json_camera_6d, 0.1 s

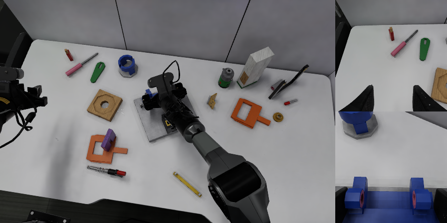R -27 -70 887, -26 -36 90, 93 -34 14, 89. L -380 -63 705, -2 -41 91, 99 11 6, 40. Camera 870, 0 -38 -92
{"right": {"position": [-0.027, -0.070, 0.887], "rotation": [-0.254, -0.871, -0.421, 0.931, -0.338, 0.138], "gripper": 0.089}, "left": {"position": [-0.380, -0.063, 0.705], "rotation": [0.123, -0.905, -0.407, 0.992, 0.106, 0.064], "gripper": 0.040}}

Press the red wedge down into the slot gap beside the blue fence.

{"right": {"position": [-0.023, -0.066, 0.873], "rotation": [-0.255, -0.869, -0.425, 0.930, -0.341, 0.139], "gripper": 0.088}, "left": {"position": [-0.373, -0.097, 0.721], "rotation": [0.088, -0.884, -0.458, 0.996, 0.082, 0.034], "gripper": 0.039}}
